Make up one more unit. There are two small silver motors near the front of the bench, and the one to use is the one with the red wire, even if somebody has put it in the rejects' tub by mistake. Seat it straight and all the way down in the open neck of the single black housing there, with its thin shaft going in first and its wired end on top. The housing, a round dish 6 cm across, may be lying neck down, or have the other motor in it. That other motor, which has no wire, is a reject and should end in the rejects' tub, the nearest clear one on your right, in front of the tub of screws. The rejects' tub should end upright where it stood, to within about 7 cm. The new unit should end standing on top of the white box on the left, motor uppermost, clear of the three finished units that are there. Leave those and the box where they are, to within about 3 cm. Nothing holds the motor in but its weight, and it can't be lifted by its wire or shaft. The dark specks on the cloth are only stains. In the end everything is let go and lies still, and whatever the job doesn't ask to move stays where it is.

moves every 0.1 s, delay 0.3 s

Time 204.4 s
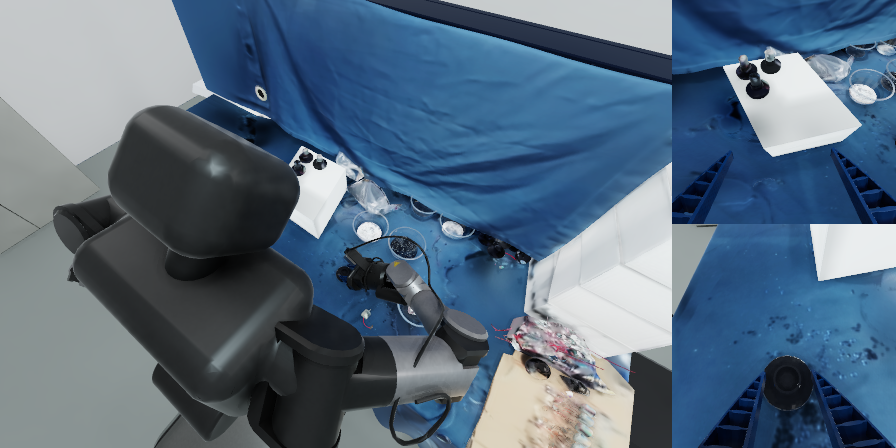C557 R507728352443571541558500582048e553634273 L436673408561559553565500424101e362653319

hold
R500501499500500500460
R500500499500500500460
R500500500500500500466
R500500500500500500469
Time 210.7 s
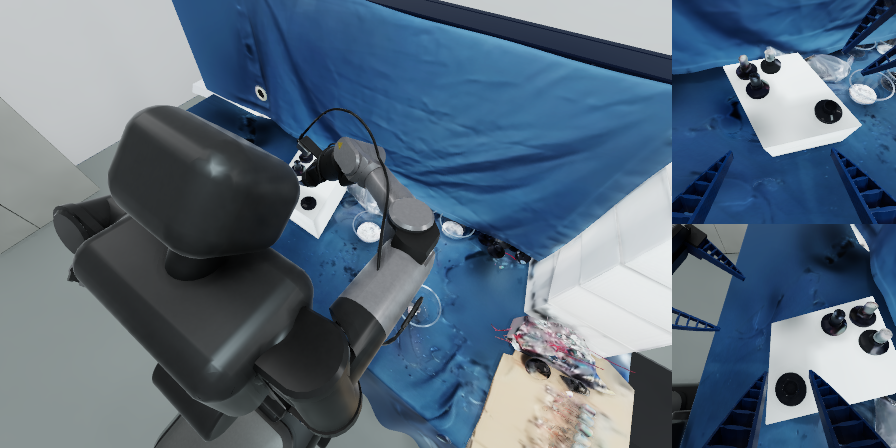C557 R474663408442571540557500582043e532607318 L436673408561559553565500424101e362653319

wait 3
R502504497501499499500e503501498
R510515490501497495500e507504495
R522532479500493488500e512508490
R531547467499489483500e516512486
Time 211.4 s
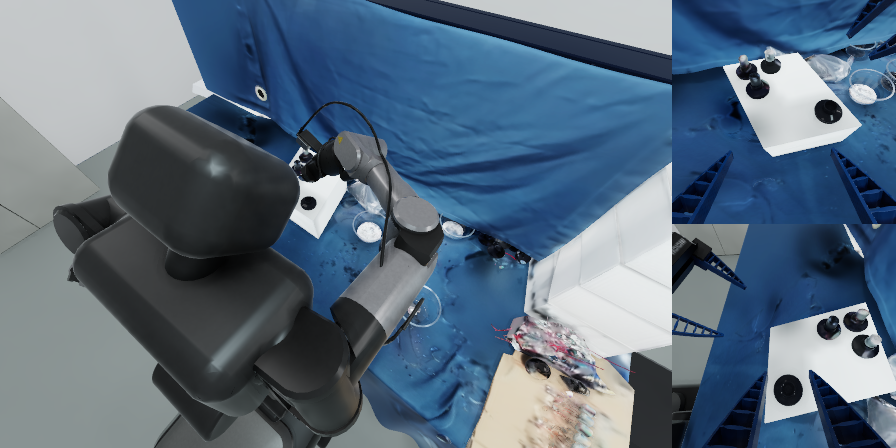C557 R473662408442571541557499582043e534607317 L436673408561559553565500424101e362653319

R538557456499486480500e521515480
R545564445499482478500e524517475
R549567435498479476500e525518470
R550566427497477476500e525518466
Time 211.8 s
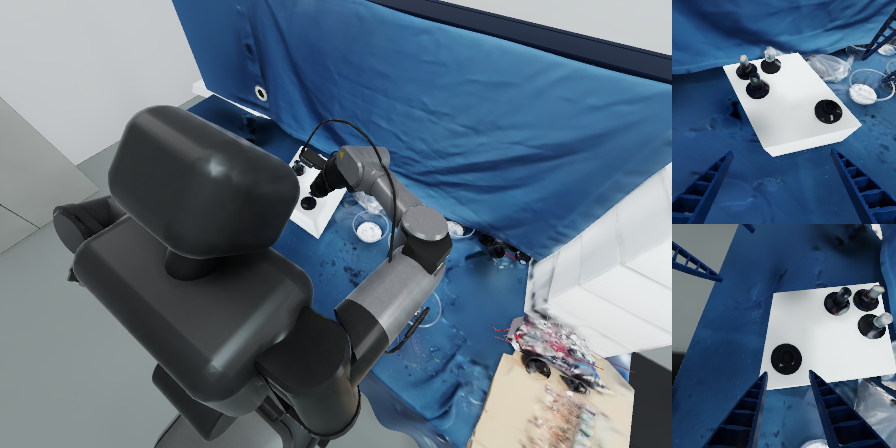C557 R485678397455582534542486590043e540610311 L436673408561559553565500424101e362653319

R547562421496474477500e524517463
R545556417495473477500e522516460
R539547416495472479500e520514457
R531538417495472483500e517512456
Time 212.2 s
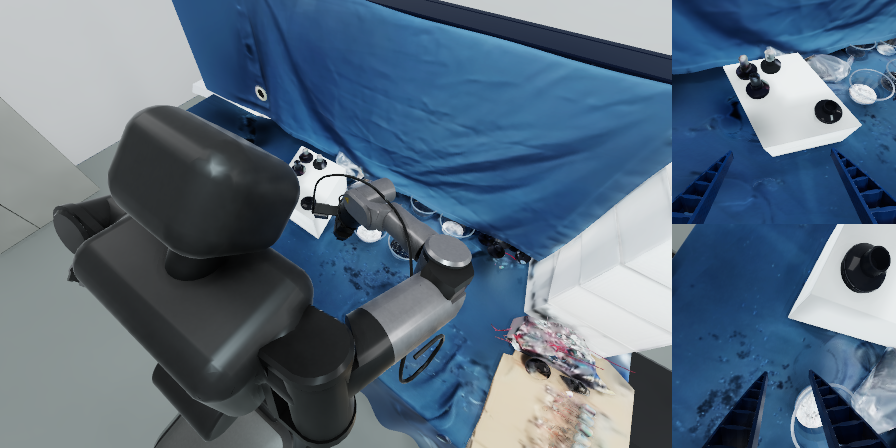C557 R507704370478595521501479598043e549617298 L436673408561559553565500424101e362653319

R523529421495473486500e515509456
R516521428496475488500e511506459
R509514436497478491500e509503463
R503508445497481493500e506501467
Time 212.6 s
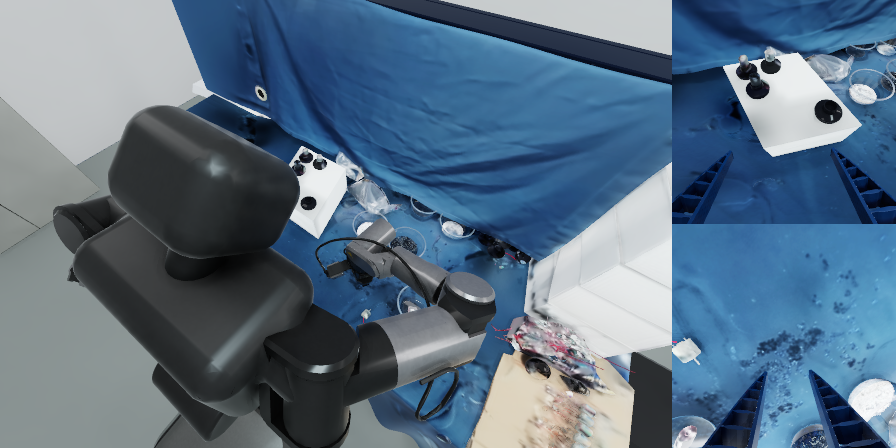C557 R522720338500599512457489589043e557621282 L436673408561559553565500424101e362653319

R500504455497485495500e504501474
R498502467498490497500e503500481
R499501480499494498500e501499488
R499501490e501500495
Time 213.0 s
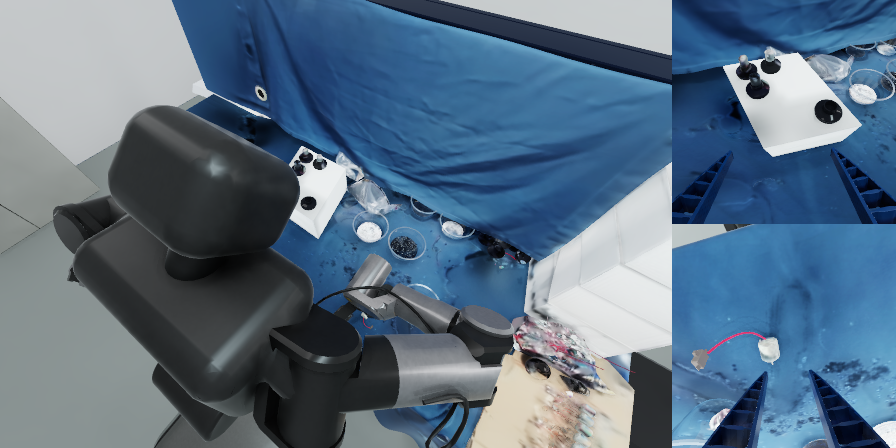C557 R525723317509599511432498573043e560623270 L436673408561559553565500424101e362653319

R499501496
R499501497
R500500497
R500500497
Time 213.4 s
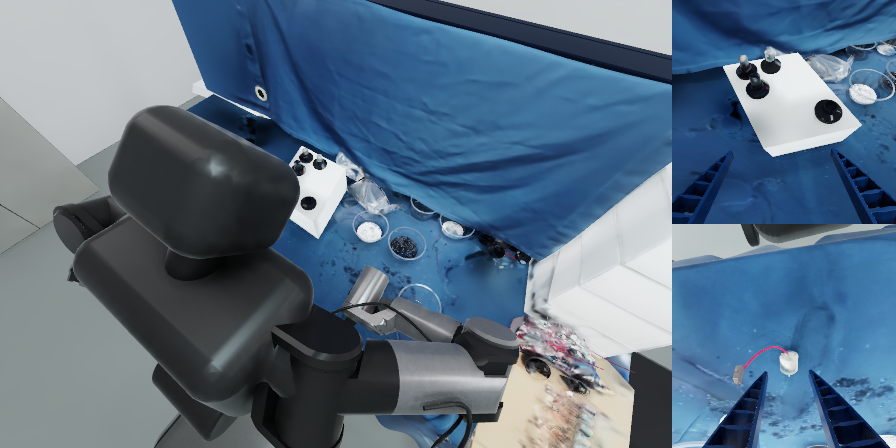C557 R525723313510599511428500570043e560622266 L436673408561559553565500424101e362653319

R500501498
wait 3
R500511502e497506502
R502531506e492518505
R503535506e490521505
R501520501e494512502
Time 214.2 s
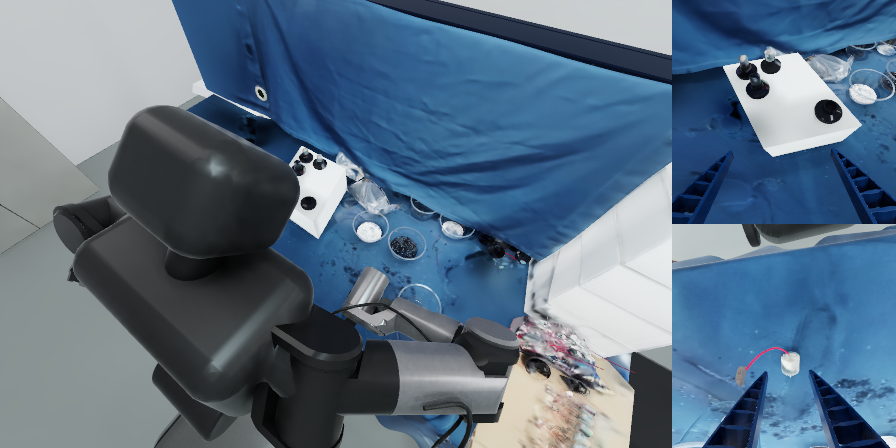C557 R525725313510599511428500570043e560624266 L436673408561559553565500424101e362653319

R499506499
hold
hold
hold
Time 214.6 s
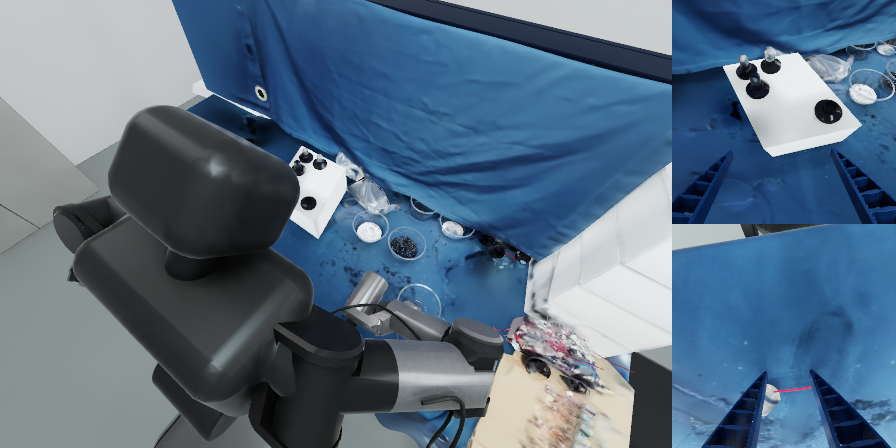C557 R525734314510599510428500570044e558628267 L436673408561559553565500424101e362653319

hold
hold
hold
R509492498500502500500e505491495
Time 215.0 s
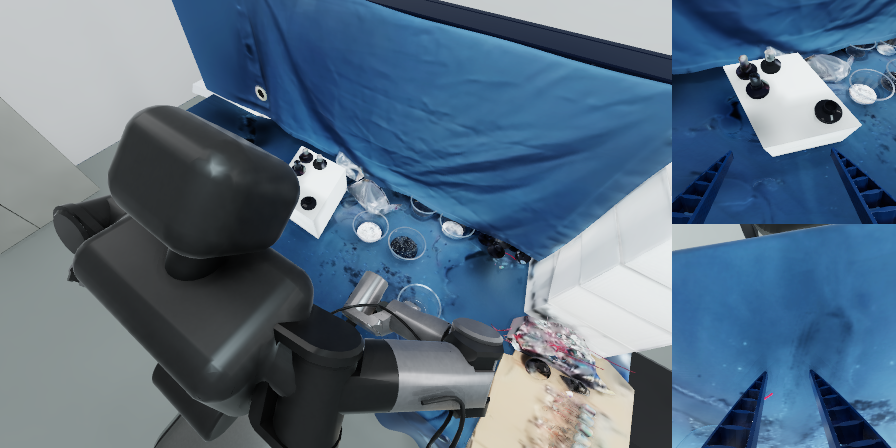C557 R525734314510599510428500570044e559626266 L436673408561559553565500424101e362653319

R529474492499507500500e513472483
R543458490500509500500e517456473
R536462494502507499500e512461476
R517480499502504499500e505481489
R503494501
R500498502
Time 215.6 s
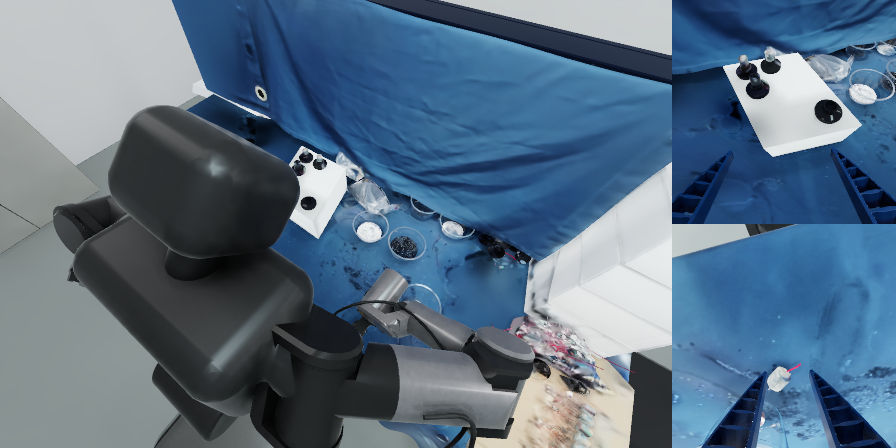C557 R538722310511599508436501576044e562618260 L436673408561559553565500424101e362653319

R501499501
hold
hold
hold
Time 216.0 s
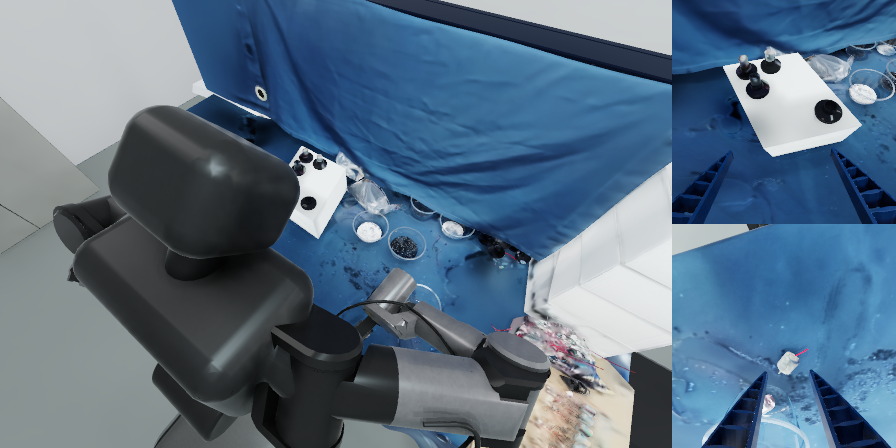C557 R539720310511599509436500577044e563615259 L436673408561559553565500424101e362653319

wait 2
R501502501500502500500e500502502
R503507503500508500500e498507505
R504513505500516500500e496514508
R504518505499523500500e494520509
R503522504499526500500e493523510
R502523504500526500500e492522509
R501521502500524500500e492520508
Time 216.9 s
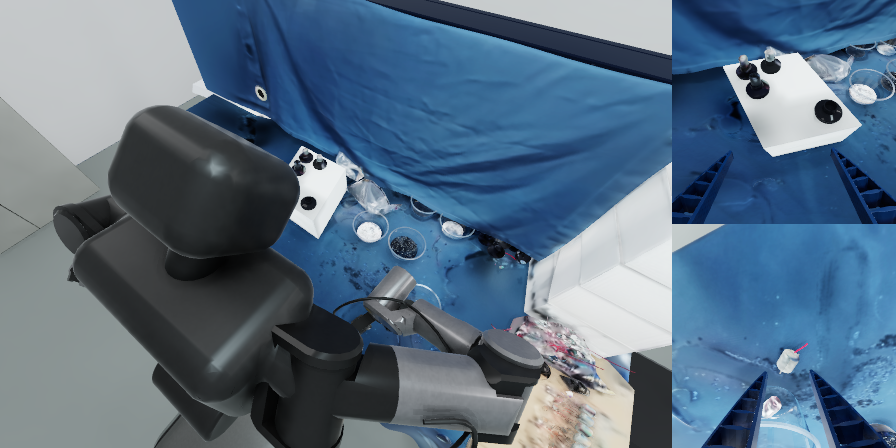C557 R541724312513599507455500589044e562619261 L436673408561559553565500424101e362653319

R500517500499519501500e493516506
R499511499499512501500e495511503
R499505499500505500500e498505501
R498502499
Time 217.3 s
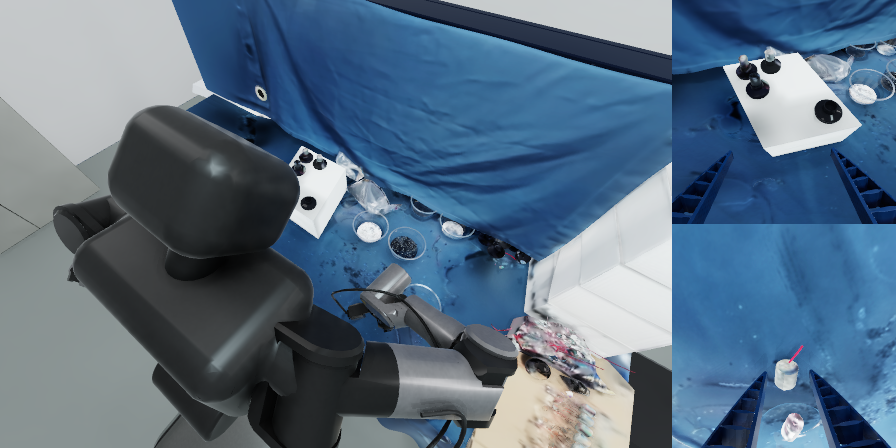C557 R542732314514599502489500599044e559626264 L436673408561559553565500424101e362653319

R499501498
R499501498
R499502498
R499502498
